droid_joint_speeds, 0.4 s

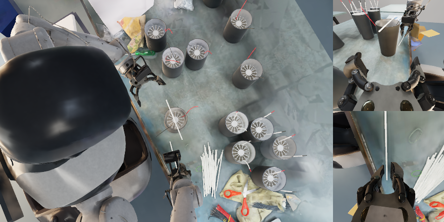R joints -53 -16 10 -115 -56 -19 31, 227 -224 13, 8 38 -92, 98 -21 0, 17. L joints 93 -49 -58 -90 89 -38 35, 266 86 106, 27 -95 -14, -96 -28 0, 120. Camera 205 -158 1266, 7 14 -99, 90 -44 0

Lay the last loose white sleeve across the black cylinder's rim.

[0.01, -0.01, 0.01, 0.01, 0.01, -0.01, 0.01, 0.85, 0.00, 0.00, 0.00, 0.00, 0.00, 0.00, 0.00, 0.00]
